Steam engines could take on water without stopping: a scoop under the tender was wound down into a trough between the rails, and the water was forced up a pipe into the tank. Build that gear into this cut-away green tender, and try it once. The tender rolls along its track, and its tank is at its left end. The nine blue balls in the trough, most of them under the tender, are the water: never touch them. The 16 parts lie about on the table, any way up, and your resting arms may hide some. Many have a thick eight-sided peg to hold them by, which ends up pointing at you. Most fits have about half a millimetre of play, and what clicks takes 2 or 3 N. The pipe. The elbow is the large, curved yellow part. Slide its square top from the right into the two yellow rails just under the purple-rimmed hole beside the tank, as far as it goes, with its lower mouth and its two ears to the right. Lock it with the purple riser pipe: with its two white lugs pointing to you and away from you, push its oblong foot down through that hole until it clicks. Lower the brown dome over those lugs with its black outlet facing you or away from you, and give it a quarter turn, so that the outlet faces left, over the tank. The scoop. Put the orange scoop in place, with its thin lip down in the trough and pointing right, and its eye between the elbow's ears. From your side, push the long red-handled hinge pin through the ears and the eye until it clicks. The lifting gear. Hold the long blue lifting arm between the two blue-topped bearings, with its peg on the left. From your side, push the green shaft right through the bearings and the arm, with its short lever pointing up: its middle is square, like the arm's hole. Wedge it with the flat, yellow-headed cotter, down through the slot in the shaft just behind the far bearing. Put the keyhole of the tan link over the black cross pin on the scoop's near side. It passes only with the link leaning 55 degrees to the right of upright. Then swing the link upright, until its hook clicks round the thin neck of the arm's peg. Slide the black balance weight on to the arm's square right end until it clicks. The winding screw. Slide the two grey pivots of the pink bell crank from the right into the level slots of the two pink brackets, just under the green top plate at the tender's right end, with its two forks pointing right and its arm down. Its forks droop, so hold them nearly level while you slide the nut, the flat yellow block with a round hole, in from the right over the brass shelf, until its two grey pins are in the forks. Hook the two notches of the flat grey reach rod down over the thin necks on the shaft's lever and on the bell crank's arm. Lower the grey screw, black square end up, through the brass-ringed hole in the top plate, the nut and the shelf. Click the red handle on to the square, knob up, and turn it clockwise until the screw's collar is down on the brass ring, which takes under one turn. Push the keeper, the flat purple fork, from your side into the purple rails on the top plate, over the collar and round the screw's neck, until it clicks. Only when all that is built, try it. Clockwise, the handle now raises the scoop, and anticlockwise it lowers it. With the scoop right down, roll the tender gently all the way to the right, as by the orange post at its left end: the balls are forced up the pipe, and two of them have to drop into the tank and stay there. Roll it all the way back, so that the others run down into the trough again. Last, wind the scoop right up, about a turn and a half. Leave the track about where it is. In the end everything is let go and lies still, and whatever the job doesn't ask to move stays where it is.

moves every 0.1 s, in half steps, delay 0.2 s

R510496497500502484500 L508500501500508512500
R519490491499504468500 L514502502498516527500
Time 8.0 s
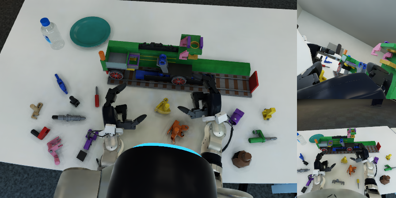C564 R535645329410467529541458581095e546655257 L493649322584480550446473580098e470651245

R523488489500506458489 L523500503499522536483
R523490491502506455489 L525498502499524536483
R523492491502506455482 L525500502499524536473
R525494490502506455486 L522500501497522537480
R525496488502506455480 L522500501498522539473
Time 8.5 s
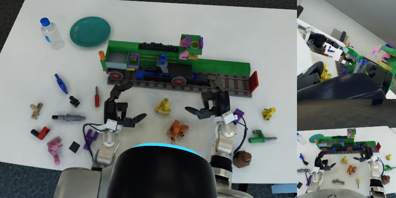C564 R540643326405493532530448580085e551654254 L496650323593501537466464587080e465651248

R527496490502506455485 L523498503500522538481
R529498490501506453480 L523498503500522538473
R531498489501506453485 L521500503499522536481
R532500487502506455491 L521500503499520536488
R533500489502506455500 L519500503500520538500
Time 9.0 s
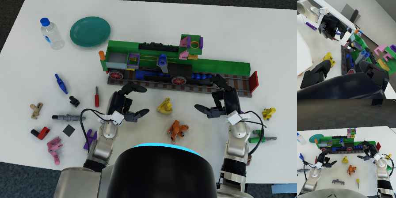C564 R545643324409525534512439578058e558653252 L502650323594529518494460592043e460651254

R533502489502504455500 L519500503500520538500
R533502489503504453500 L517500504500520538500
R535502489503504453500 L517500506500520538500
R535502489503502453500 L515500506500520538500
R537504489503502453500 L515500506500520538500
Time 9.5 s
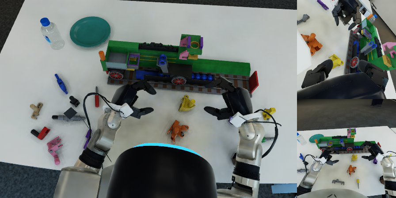C564 R550644321423554535492437577056e564650250 L507651323584554501522464591040e457649263

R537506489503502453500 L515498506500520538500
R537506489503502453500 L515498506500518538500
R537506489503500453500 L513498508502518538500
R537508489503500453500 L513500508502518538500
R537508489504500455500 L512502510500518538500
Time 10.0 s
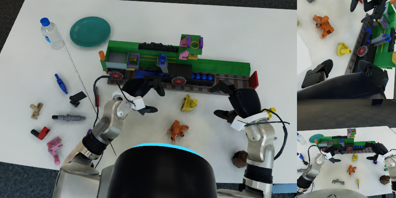C564 R556646319446576535469443576056e570647247 L512651322564575486548475584040e456645275

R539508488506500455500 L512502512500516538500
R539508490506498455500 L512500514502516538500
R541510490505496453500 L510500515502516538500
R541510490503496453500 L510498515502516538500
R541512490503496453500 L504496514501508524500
